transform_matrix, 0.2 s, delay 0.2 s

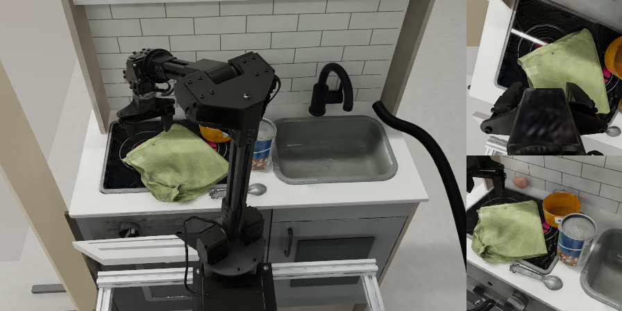R 239 133 105, 13 9 -99, 34 -94 -4, 56. Camera -383 23 697, 68 -5 -74, -7 -100 0
matrix: 0.932 0.337 0.135 0.239 0.327 -0.941 0.091 0.133 0.157 -0.040 -0.987 0.105; gripper: 0.056

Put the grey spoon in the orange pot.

matrix: 0.848 0.520 0.099 0.225 0.516 -0.854 0.067 0.110 0.120 -0.006 -0.993 0.099; gripper: 0.049
